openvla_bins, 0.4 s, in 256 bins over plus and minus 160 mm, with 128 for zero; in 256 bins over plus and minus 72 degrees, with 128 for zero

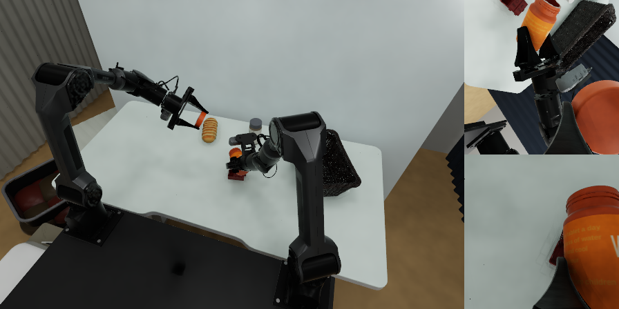R 31 36 1026, -28 13 95, 94 -15 30, 54. L -104 -114 914, 83 45 34, 47 -88 2, 52. Camera 846, 1 -70 -72

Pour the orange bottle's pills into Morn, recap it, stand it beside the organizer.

115 140 117 118 131 155 35 128 128 128 128 128 128 109
